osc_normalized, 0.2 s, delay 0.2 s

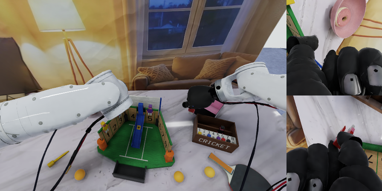R 556 -225 177, 25 -17 -95, -60 -80 -2, 12, tips -50 -119 188, -40 -138 195, -50 -116 104, -25 -109 113, -14 -106 107. L 546 132 221, 10 39 -92, 99 -4 9, 30, tips -22 118 209, -9 146 209, -23 116 122, -2 109 119, 11 106 111. Camera 164 -9 619, 72 1 -69, 0 -100 -2

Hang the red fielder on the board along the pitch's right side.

[0.027, 0.151, 0.048, 0.013, -0.037, -0.139, 1.00, 0.000, 0.000, 0.000, 0.000, 0.000, 0.000, 0.000, 0.000, 0.000, 0.000, 0.000, 0.000, 0.000, 0.000, 0.000, 0.000, 0.000, 0.000, 0.000, 0.000, 0.000, 0.32, 0.000, 0.000, 0.000, 0.000, 0.000, 0.000, 0.000, 0.000, 0.000, 0.000, 0.000, 0.000, 0.000, 0.000, 0.000]
